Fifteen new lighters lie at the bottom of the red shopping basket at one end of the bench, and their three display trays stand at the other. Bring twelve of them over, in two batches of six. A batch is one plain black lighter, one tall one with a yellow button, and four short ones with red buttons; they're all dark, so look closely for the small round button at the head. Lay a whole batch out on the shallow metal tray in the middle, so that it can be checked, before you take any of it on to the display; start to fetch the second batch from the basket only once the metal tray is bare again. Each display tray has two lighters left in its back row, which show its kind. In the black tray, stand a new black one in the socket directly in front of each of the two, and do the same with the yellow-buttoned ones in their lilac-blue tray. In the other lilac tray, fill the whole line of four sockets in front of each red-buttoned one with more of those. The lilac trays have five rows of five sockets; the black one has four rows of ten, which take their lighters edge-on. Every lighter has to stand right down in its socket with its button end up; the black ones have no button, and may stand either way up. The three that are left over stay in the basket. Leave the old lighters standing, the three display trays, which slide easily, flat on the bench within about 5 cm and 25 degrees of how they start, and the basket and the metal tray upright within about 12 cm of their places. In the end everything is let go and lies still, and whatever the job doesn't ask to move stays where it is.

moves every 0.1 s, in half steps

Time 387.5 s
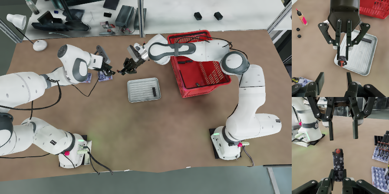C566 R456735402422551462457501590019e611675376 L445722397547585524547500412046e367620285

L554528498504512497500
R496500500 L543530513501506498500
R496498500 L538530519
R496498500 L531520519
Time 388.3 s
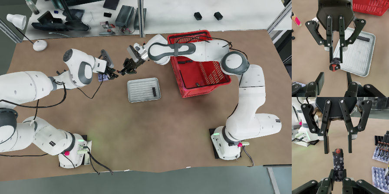C566 R456735401423551462457500590019e610675375 L449728396547585524544501410046e369620289

L528490516
L524494515
L517498511
L508502507
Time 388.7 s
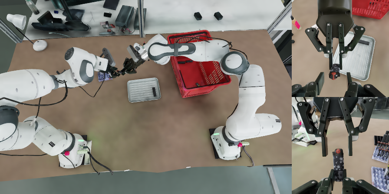C566 R456735402422551463457500590019e610675375 L452727398548584523544500410046e370620291

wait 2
L497498496
L497496496
L497496496
L497496496
L497496496
L497496496
L497496496
L497496496
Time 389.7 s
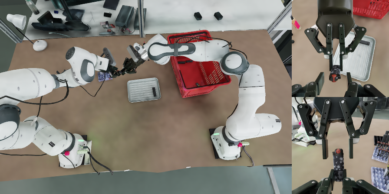C566 R455735402422551463457500590019e610675375 L452728399548584523544500410046e371620292

L497496496500500500460
L499496497500500500460
L499496497500500500460
L499498497500500500472
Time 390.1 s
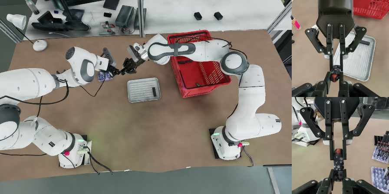C566 R455735402422551463457500590019e610675375 L452728399548584523544500410020e371620292

L500496496500500500481
L500496496500500500481
R502500501500500500515 L499496497500500500481
R502500501500500500515 L499498497
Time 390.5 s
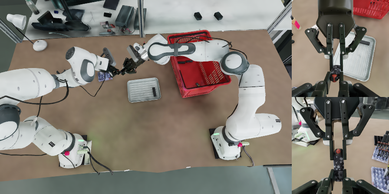C566 R455735402422551463457500590023e610675375 L452728399548584523544500410020e371620292

R516490509500500500515 L450514500492484502490
R532480516500500500507 L401530505482466504490
R565512511522490494500 L355546509474452506490
R594546499544478486500 L329556511469446510490
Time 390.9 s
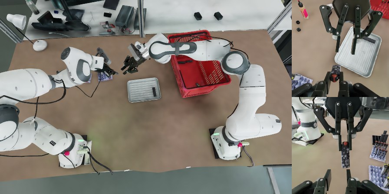C566 R458735405423552464456497590034e612674375 L440731401545586524557493418020e370620291

R618578485563466478500 L323556510469444510490
R630602476571458471500 L328556510468444512490
R635608474573454467500 L333556508468444512490
R636608477573450467500 L335556509468444512490
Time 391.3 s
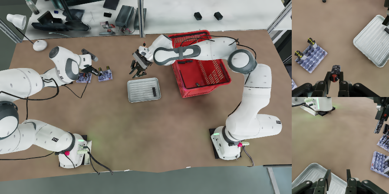C566 R474749403436570468438478576034e617666374 L415738403535591521578484440020e368620290

R636606482571446466500 L334558511468442512490
R635604483569444465500 L333562513468442512490
R631598486565442465500 L338566516468442512490
R624592486563438464500 L341572519465444513490
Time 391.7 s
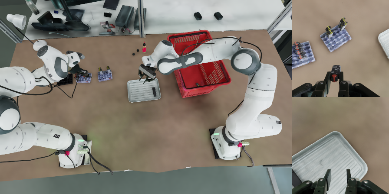C566 R492765401457587478417471548034e617659369 L391744403526595517593480468020e368620291

R611582489557436463500 L361584528465446513490
R600572489554432461500 L379592541465450513490
R588562489548430458500 L412602552474466511490
R583556491543428455500 L438610557482480508490
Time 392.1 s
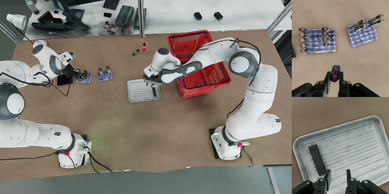C566 R503777399476596488404478518034e613655366 L376751405521597511598480491020e368620299

R567550494535440462500 L460606556487492507490
R556546499526452469500 L474598554492494507490
R539540503518468480500 L485582547495496504490
R531534506511478488500 L491566541
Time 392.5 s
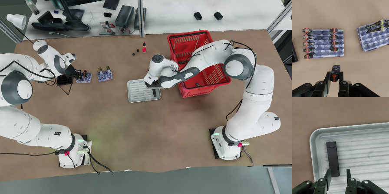C566 R511785398494600496400494493034e607654363 L371763410518598507598482495020e369624314

R521522507508486493500 L496548532
R516514504507488495500 L497536526
R511510501506488497500 L497528521
R505508498506488497500 L497526519
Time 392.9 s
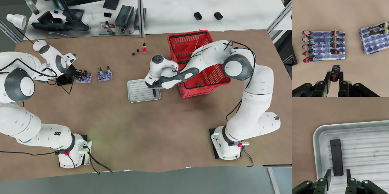C566 R512786399495600497400495492034e607654363 L371765412518598506598482496020e369625318

R506508497506488497500 L497526517
R506508497506490497500 L496528516
R505506496504492497500 L497526514
R505504496 L496522511
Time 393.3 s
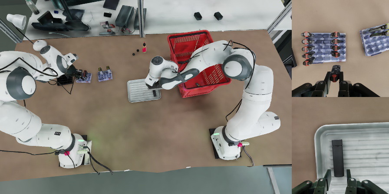C566 R513787399497600499401497488034e606654363 L371767413518598507598482496020e369625320

L498514508
L498504503
hold
L499492497
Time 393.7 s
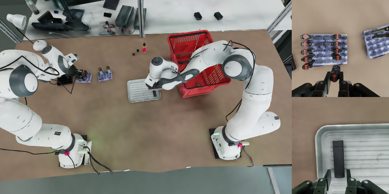C566 R513787398497600500401497487034e606654363 L371770414517598506598483496020e369627322

L500492496
L500494496
L501494494
L501494494
L501494494
L501494494
L501494494
R500504500 L505492498
R498508499500498500500 L511494501500498500490
R498512499 L510502503
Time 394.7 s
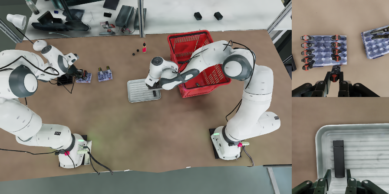C566 R513788398497600500401497486034e606654363 L371769415518598507598483496020e369626322

R497514498 L508510507
R497516498 L505518507
R495518497 L501524510
R492518498 L501528510
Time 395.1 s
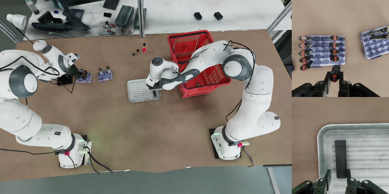C566 R514788399498600500401498486034e606655363 L372769415518598507598482496020e369626322

R490518497 L499534511
R487518495 L497536510
R487516495 L497536510
R486516497 L497534510
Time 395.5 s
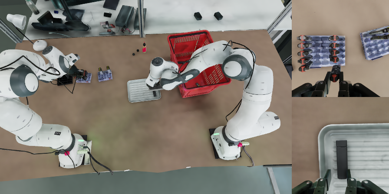C566 R515789399498600500401498486034e606655363 L373770415518598507598482497020e369627323

R486514497 L497530510
R486514497 L497528510
R486514497 L497528510
R489510499 L497528510
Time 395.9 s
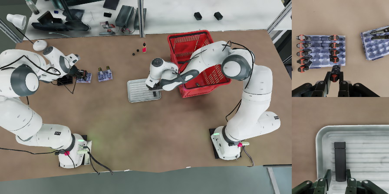C566 R514790398497600499401497485034e606655363 L373771415518598507598482497020e370627324

R492504502 L497528510
R494500506 L495530509
R496498507 L495530509
R498498503 L495530509
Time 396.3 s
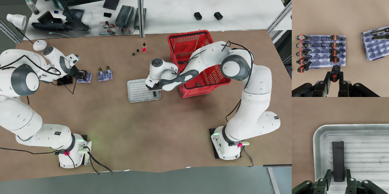C566 R513791398497600499401497485034e606656364 L372772415518598507598482497020e370627324

L495530509
L495528509
L495528509
L495526509
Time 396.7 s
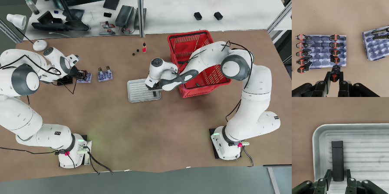C566 R513791398496600499401496485034e605656364 L372773415518598507598482497020e369628325

L492526510
L492524510
L490524510
L490524510
L490524510
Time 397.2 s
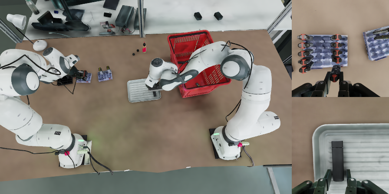C566 R513791398496600499401496485034e605656364 L371773415518598507598482497020e369628325

L491526511
L491526511
L494528510
L496528511
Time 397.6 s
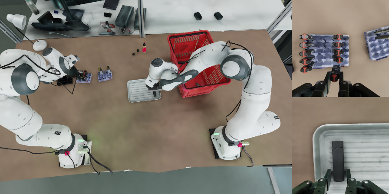C566 R513791398497600499401497486034e605656364 L371773415518598507598482497020e369628325

L498530512
L498532512
L498530512
L498528512
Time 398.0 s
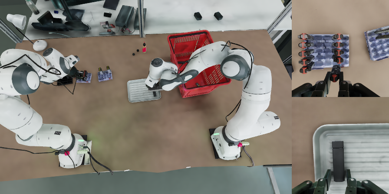C566 R513791398497600499401497486034e605656364 L371774415518598507598482497020e369628326

L498526512
L498524512
L498520512
L499516511
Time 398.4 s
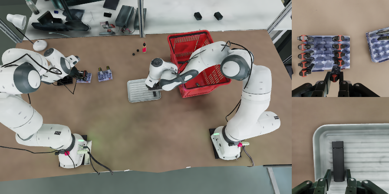C566 R513791398497600499401497486034e605656364 L371776416518598507598482497020e369629328

L499512506
L500510500
hold
L500494500
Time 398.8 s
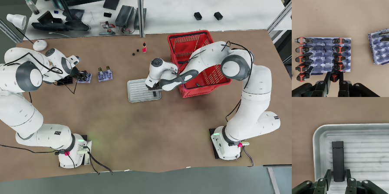C566 R513791398497600499401497486034e605656364 L370778416517598506598483497020e369630330

L499494497
L499494497
L499494497
L499494497
L499494497
L499494497
L499494497
L499494497
R500498500500500500466 L499496497501502503490
R500498500500500500466 L498500495501504507490
